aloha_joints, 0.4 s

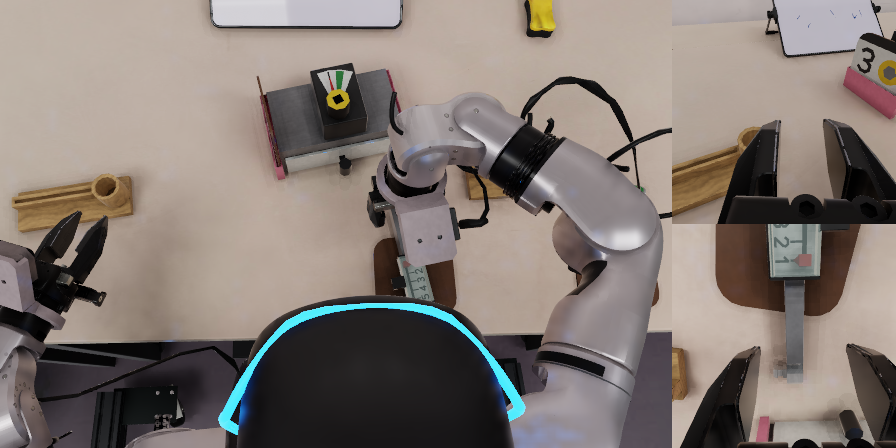R joints -89 -43 75 16 -4 -53 84, 258 -74 67, -13 -2 -99, -17 99 0, 50. L joints 21 40 44 -23 -46 24 -41, 245 280 130, 92 -32 -21, -32 -95 2, 25. Camera 62 15 671, 30 -1 -95, -4 -100 0
[0.373, 0.705, 0.768, -0.404, -0.799, 0.424, -0.717, 0.29, -1.549, -0.749, 1.304, 0.287, -0.065, -0.928, 1.460, 0.58]

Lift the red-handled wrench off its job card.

[0.373, 0.705, 0.768, -0.404, -0.799, 0.424, -0.717, 0.31, -1.457, -0.742, 1.297, 0.272, -0.202, -0.908, 1.376, 0.40]
